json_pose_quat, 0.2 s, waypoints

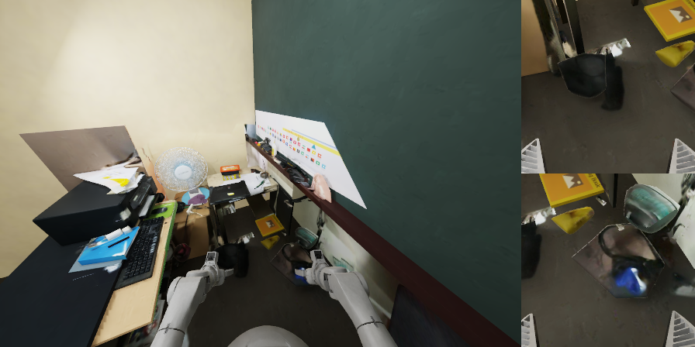R 450 -223 -24, 51 1 -86, 2 -100 0, 119. L 457 239 -21, 53 1 -85, 2 -100 0, 118. Base. Camera 51 23 820, 86 -1 -51, -2 -100 -1
{"right": {"position": [0.450, -0.223, -0.024], "rotation": [0.004, -0.965, -0.008, -0.262], "gripper": 0.119}, "left": {"position": [0.457, 0.239, -0.021], "rotation": [0.001, -0.962, -0.008, -0.273], "gripper": 0.118}, "base": [0.000, 0.000, 0.000]}

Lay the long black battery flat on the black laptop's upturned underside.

{"base": [0.008, 0.002, -0.003]}
